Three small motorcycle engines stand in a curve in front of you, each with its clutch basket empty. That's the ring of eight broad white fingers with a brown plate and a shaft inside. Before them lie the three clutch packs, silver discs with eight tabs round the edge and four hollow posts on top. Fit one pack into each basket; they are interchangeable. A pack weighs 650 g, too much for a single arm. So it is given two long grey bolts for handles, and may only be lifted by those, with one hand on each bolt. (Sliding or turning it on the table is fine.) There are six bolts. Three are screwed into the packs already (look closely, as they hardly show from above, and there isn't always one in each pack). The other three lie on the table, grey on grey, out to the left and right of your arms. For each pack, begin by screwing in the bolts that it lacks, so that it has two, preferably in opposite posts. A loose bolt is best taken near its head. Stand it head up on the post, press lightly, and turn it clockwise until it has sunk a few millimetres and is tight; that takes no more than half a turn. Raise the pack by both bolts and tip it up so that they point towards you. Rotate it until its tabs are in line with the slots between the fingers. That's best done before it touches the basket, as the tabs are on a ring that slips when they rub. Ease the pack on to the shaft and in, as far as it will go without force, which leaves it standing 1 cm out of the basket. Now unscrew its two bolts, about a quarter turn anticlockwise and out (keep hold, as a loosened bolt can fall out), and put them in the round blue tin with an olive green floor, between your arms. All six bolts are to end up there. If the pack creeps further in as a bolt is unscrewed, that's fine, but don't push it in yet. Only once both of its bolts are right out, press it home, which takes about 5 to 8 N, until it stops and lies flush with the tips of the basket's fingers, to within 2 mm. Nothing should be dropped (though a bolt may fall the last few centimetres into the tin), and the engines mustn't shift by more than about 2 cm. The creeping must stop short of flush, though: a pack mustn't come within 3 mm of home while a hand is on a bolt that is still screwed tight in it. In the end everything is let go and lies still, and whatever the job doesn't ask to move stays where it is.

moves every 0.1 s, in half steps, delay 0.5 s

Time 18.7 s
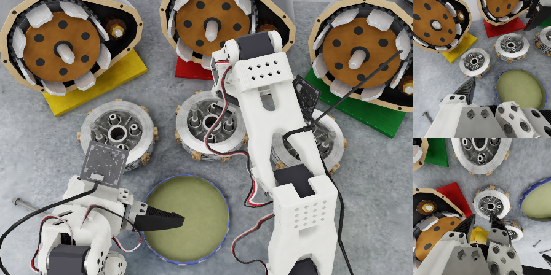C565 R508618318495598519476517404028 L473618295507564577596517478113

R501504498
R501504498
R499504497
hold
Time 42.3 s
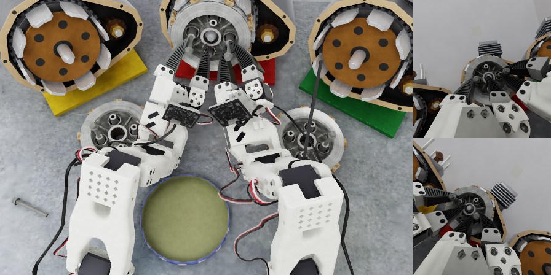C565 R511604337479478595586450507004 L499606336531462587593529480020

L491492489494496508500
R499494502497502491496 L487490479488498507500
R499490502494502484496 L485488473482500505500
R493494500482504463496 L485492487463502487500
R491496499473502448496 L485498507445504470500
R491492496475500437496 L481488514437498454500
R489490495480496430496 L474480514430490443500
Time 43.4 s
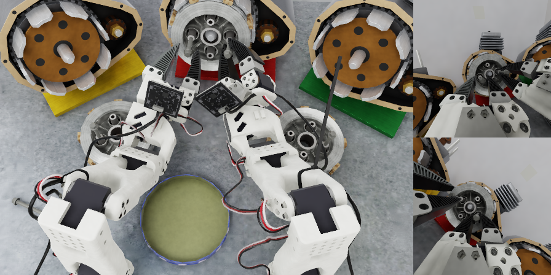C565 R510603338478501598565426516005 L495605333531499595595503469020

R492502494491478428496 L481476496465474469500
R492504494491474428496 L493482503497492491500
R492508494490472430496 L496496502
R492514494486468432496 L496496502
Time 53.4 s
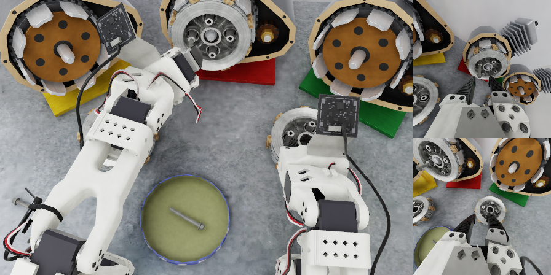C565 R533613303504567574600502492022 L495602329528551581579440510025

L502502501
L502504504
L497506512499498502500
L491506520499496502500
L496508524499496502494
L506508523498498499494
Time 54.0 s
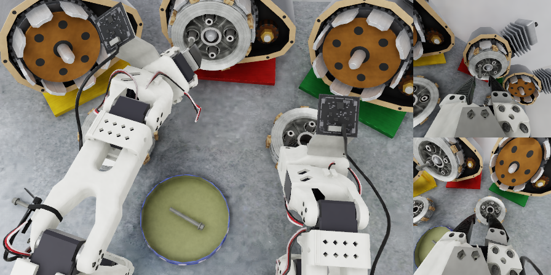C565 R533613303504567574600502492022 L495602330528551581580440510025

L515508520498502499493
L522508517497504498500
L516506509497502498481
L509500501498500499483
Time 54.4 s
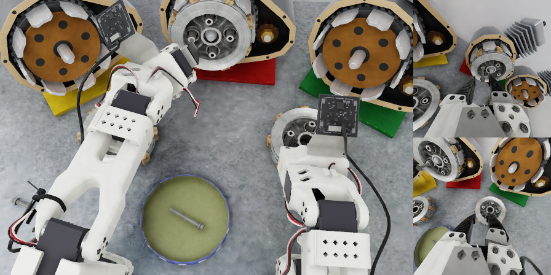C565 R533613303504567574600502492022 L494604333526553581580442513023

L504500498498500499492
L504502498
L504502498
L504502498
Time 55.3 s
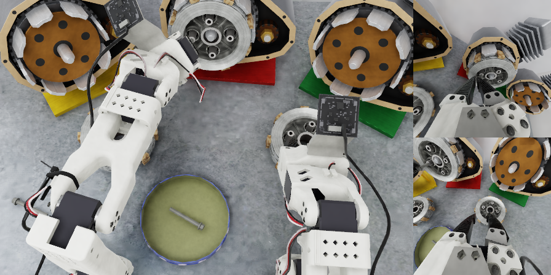C565 R533613303504567574600502492022 L495605337526554580580442513000

L491494496500468430500
L491498496498470428500
L491498496495472429500
L490500493494476428500
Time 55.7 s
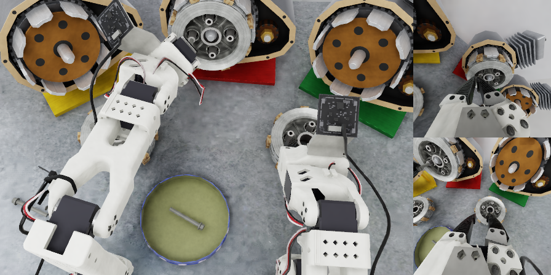C565 R533613303504567574600502492022 L495604337527545585560423522000

L492498494496478427500
L492504494496480425500
L492508494496482425500
L494504491500488432500
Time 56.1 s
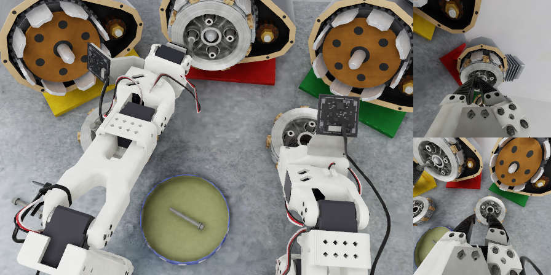C565 R533613303504567574600502492022 L494603336528532591507405531000

L493500488503492442500
L497492479506498463500
L503486471508504481500
L505486479506504492500
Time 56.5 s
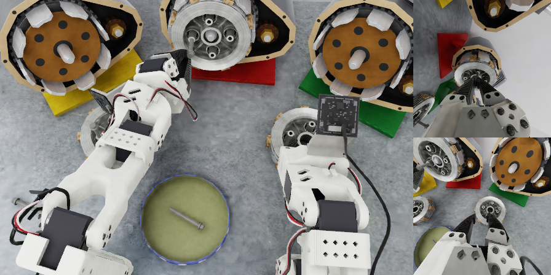C565 R533613303504567574600502492022 L492604335528519594451419531000

L506494492
L504496498
L504496498
L504496498
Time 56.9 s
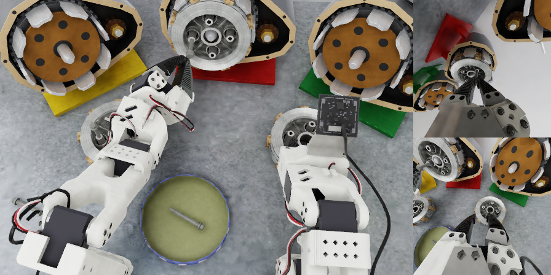C565 R533613303504567574600502492022 L490604332528508596428436527000

L504496498
L504496498
L503496499
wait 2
L502498501501500503525
L502496501502500504525
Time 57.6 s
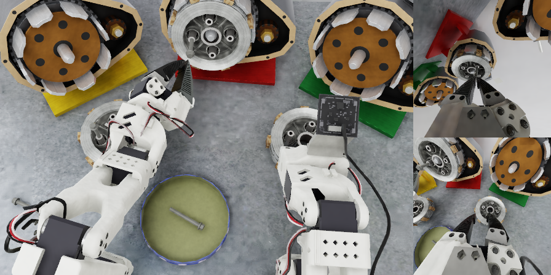C565 R533613303504567574600502492022 L490604331529508595428436528000

L502498504501502523519
L504494505503504541505
L503492507505506564500
L503492507505512578500
L501490503506516584500
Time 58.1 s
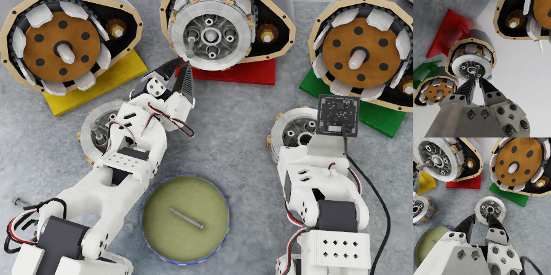C565 R533613303504567574600502492022 L490604330529508595428437528013

L500490500505520585500
L499490494505522585500
L498488492504528583500
L495490487502530582500
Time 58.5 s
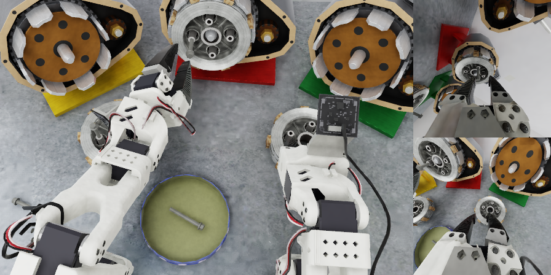C565 R533613303504567574600502492022 L492603331530517594457415530025

L495490482502534582500
L496496488500532570500
L497502493499530558500
L504510512501518534500
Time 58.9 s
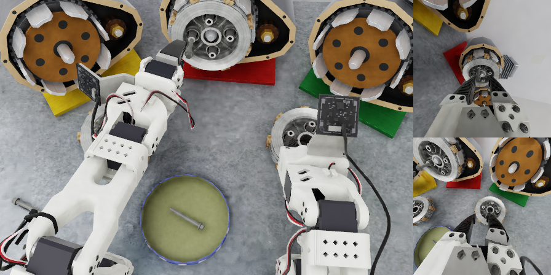C565 R533613303504567574600502492022 L492601330528536589528408528025

L508518527500508517500
L504516519499504509500
L501502506
hold
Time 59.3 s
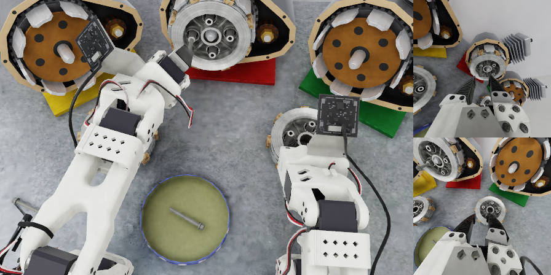C565 R533613303504567574600502492022 L492600327527549583575435514025

hold
hold
L499502504
L501502506
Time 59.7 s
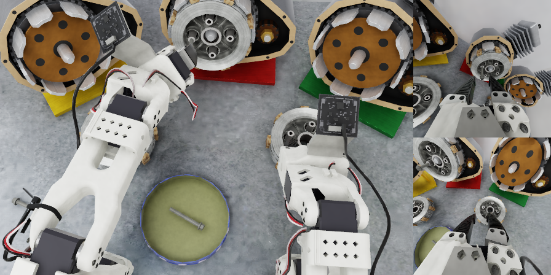C565 R533613303504567574600502492022 L493602330526552581579440512025

L505508511
L506510516
L509512518497502501494
L511510520497502501494
L514512519496502499493
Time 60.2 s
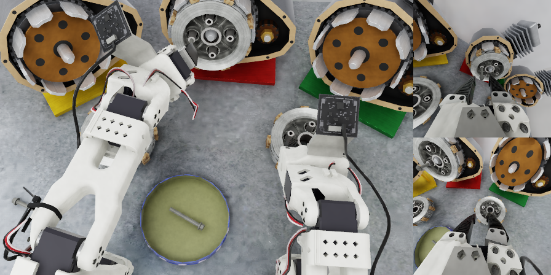C565 R533613303504567574600502492022 L494602331526552581580441512025

L514510519
L507508512496500499481
L501504503497498501483
L498504499497498501492
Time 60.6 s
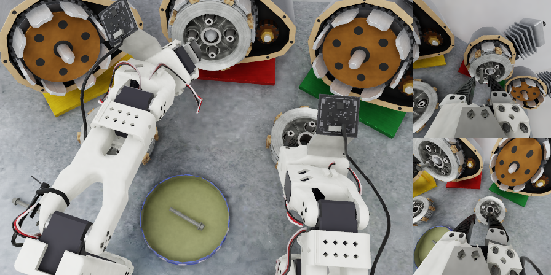C565 R533613303504567574600502492022 L495604334527552581580441511020

L498504499
L498504499
hold
L498502499498494492496
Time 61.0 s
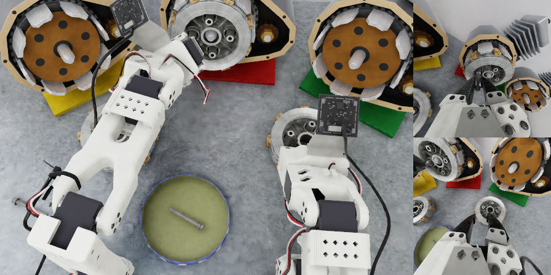C565 R533613303504567574600502492022 L497605337528552581580441511005

L497498498501490484496
L497492498503480463496
L496494495503472446496
L488494497501468438496
L481494499499466431496
L482494498496468427496
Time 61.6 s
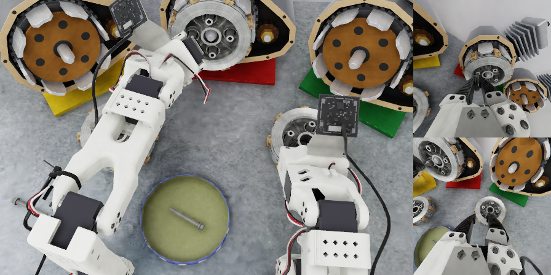C565 R533613303504567574600502492022 L497605337528552581578438513005

L485494497496470427496
L487496498496474427496
L488498497495476426496
L487502498496478425496
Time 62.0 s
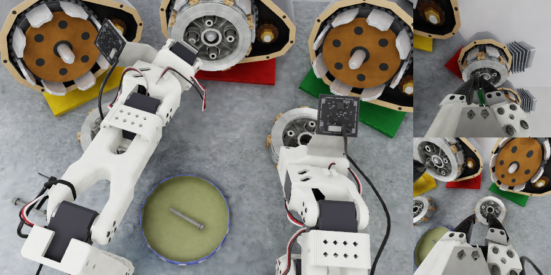C565 R533613303504567574600502492022 L496604336530538587536411527005

L487506498498480426496
L487504494499486434496
L490498490503490442496
L495494479506496463496
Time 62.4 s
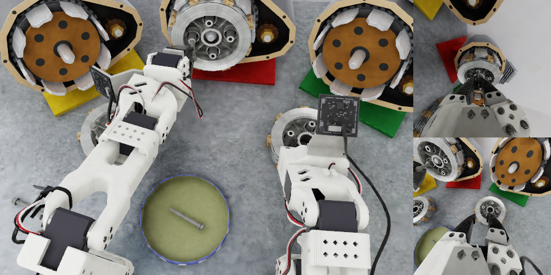C565 R533613303504567574600502492022 L495604335530527591486407533005

L500486471508502481496
L501488481504502491496
L498494496
hold
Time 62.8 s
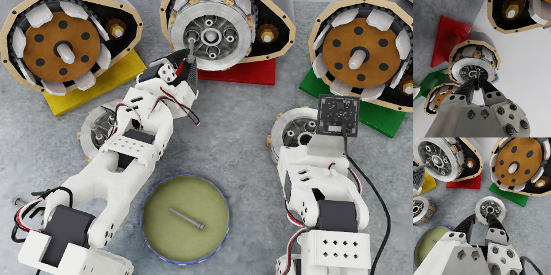C565 R533613303504567574600502492022 L493604334530513594437428530005

hold
R495496514504496501500 L503502495500502510496
R491492528507494500500 L507506493499506523496
R475484561520486499489 L515510481498512549496
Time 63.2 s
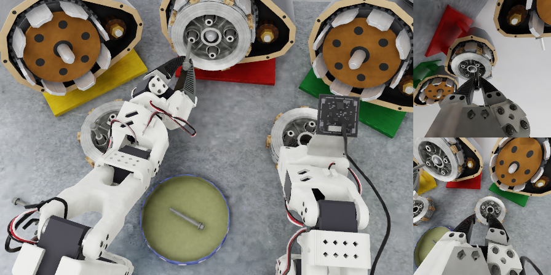C565 R533613303504567574600502492022 L491603331530507595428437528005

R462478588530480499489 L520514470500520568496
R446484596534476499487 L524518458500528578496
R438490598538474497493 L523520453500536585496
R445504581530480499492 L519522450503540584496
R455512566522486500500 L516522445505546581496
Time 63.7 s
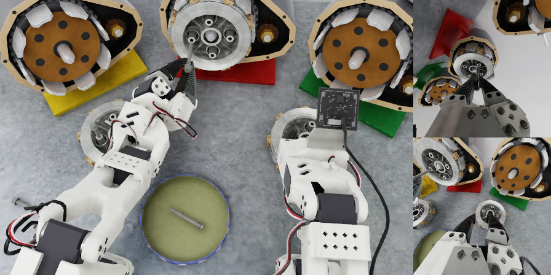C565 R531610310502560580600502496019 L493604329532514594442425531005

R476514546512492501500 L511526442505550581496
R492512533504498501500 L507526440506554579496
R497508522 L501526438507558578496
R499504516 L496526434508564573496
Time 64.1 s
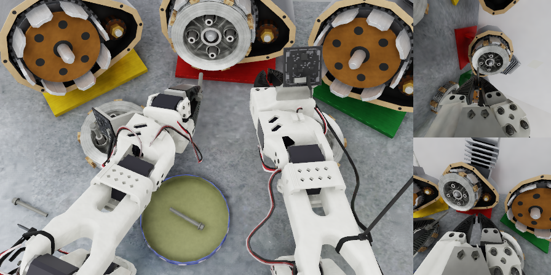C565 R522607328491539592600502510002 L498607321539533586494408538005

R500506514 L492528434508566571496
R500508514500500500500 L487528433507572568496
R500506514 L480528433508574566496
R501506513 L477528434507578561496
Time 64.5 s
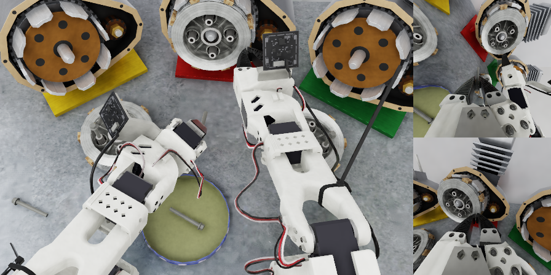C565 R518609338487532594599502514000 L500613307542558570566428520005

R502506508 L477532441506572552496
R501506506 L476534447504566544496
R499504504 L484542467502544528496
R499504504 L493550485503524514496
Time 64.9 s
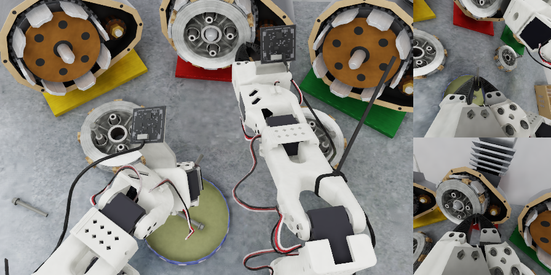C565 R518610340487531594599502514000 L498619293539576551592471474005

R501504506 L497530493501512506496
R502506504 L499508497
R501504503 L502498501
R499504504
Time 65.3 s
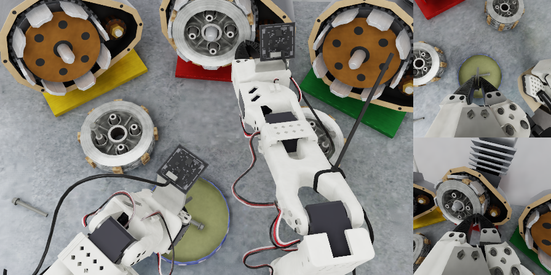C565 R518610340487531594599502513000 L494627282532587536576499435005

R499504504
R502504504
R502504504
R501504503
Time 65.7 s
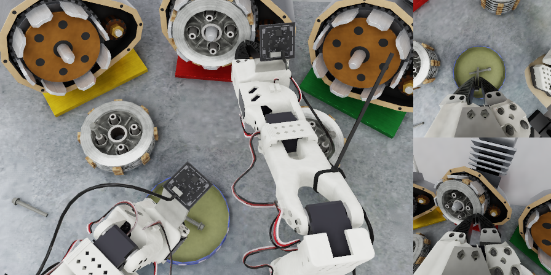C565 R518610340487531594599502513000 L493631281532588535573501431005

R501506503
R499504504
R502504504
R502504504
R499504504
R498502496 L500502500500500500518
R496502488497498498500 L500500500500500500518
R500496468494498498514 L500492500499500502515
R502488455494498498506 L498484499497500505500
R521490437485504497508 L489470505491486506500
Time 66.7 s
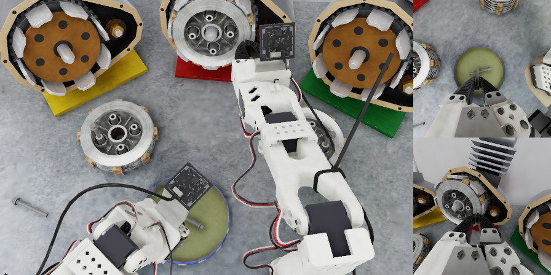C565 R518610340487531594599502513000 L493631281532588535572501431005

R538494427475510497500 L481462514487474505500
R551502411468518497513 L461466536482444505500
R554512399462520498510 L441476551478418504500
R548524390461522500511 L421486552476406500500
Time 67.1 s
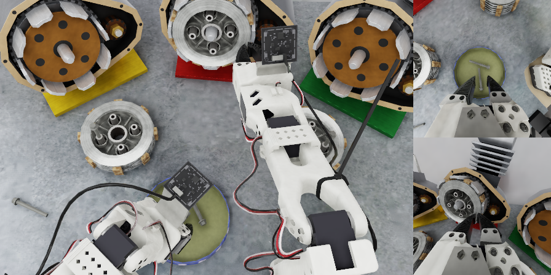C565 R518609337487532594599502513005 L493630281532588535572501431021

R542532386460522502507 L408492549475400497500
R522522433477512501500 L396500535475396495500
R505506482 L389504524476398493500
R499504497 L384510503475398490500
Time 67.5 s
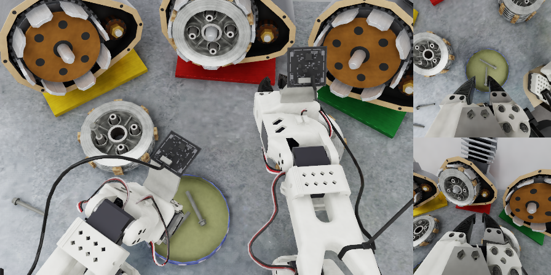C565 R528609318497554584600502502017 L486623288517593532591498459022

R499504497 L380514491477396487500
R499504497 L382522468479396485500
R498504499 L384526450481398482500
L434518465486440488500
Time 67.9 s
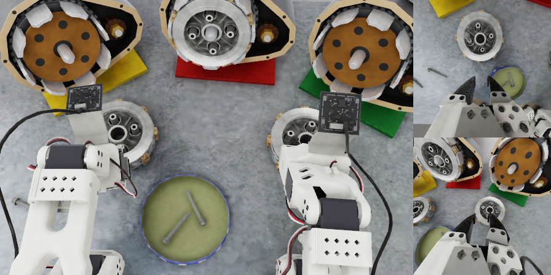C565 R533612303505568574600502492024 L465623296499598521595494530022

L482504490496482495500
hold
hold
hold
